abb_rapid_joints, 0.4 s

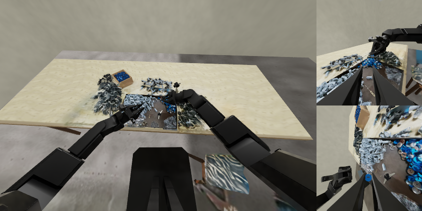R joints -21 19 36 -83 -86 -9 53, 537 -12 127, 18 85 -49, 13 -51 -85, 15. L joints -1 -34 -27 92 22 -28 17, 468 122 156, 59 -81 0, -81 -59 0, 23. Torso joints 34. Base. Camera 216 24 614, 50 0 -87, -1 -100 0
T_ROB_R: MoveAbsJ [-20.7,18.8,36.1,-83.3,-85.9,-9.2,53.4], vmax, fine, tool0;
T_ROB_R: g_MoveTo 15.0;
T_ROB_L: MoveAbsJ [-1.3,-34.5,-27.4,91.5,22.2,-28.4,17.1], vmax, fine, tool0;
T_ROB_L: g_MoveTo 23.5;
Set_torso [34.1];
Set_base [0.0,0.0,0.0];

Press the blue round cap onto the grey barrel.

T_ROB_R: MoveAbsJ [-20.7,17.1,32.0,-72.7,-98.4,3.0,61.3], vmax, fine, tool0;
T_ROB_R: g_MoveTo 0.0;
T_ROB_L: MoveAbsJ [0.1,-32.0,-28.5,91.5,21.4,-28.0,15.8], vmax, fine, tool0;
T_ROB_L: g_MoveTo 24.6;
